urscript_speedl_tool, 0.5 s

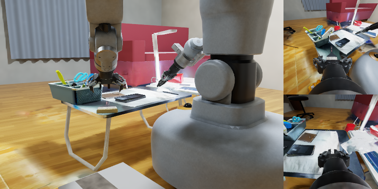R 98 206 1277, -53 70 48, 67 0 74, 17. L -142 176 916, -12 66 74, 99 0 16, 101. Camera 259, 0 20 98, 100 0 0

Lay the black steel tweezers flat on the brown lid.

speedl(in_tool([-0.047, 0.080, -0.038, -0.10, 0.00, 0.10]), a=5) # right
rq_move(211) # right
speedl(in_tool([0.000, 0.000, 0.000, 0.00, 0.00, 0.00]), a=5) # left
rq_move(0) # left
